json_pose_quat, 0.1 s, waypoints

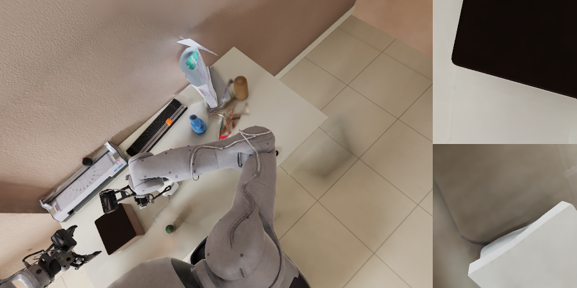R 376 -51 161, 27 48 -83, 94 -34 10, 114. L 372 184 153, 22 -61 -76, -97 -12 -19, 115. Camera 42 -299 903, 33 -11 -94, -66 -73 -15
{"right": {"position": [0.376, -0.051, 0.161], "rotation": [0.123, -0.775, -0.562, -0.261], "gripper": 0.114}, "left": {"position": [0.372, 0.184, 0.153], "rotation": [0.155, 0.682, -0.644, 0.309], "gripper": 0.115}}

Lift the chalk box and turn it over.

{"right": {"position": [0.408, -0.102, 0.220], "rotation": [0.136, -0.833, -0.481, -0.239], "gripper": 0.121}, "left": {"position": [0.364, 0.132, 0.217], "rotation": [0.214, 0.738, -0.574, 0.282], "gripper": 0.121}}
